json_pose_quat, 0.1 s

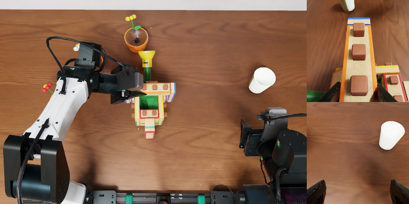R 208 -246 221, 81 2 -59, 2 -100 -1, 66. L 326 67 183, 9 -84 -53, -99 -4 -12, 31. Camera 24 31 901, 34 0 -94, 0 -100 0
{"right": {"position": [0.208, -0.246, 0.221], "rotation": [0.007, -0.892, -0.008, -0.453], "gripper": 0.066}, "left": {"position": [0.326, 0.067, 0.183], "rotation": [0.298, 0.609, -0.627, 0.383], "gripper": 0.031}}

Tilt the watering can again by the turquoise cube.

{"right": {"rotation": [0.007, -0.892, -0.007, -0.452], "gripper": 0.067}, "left": {"position": [0.315, 0.062, 0.164], "rotation": [0.350, 0.621, -0.605, 0.355], "gripper": 0.000}}
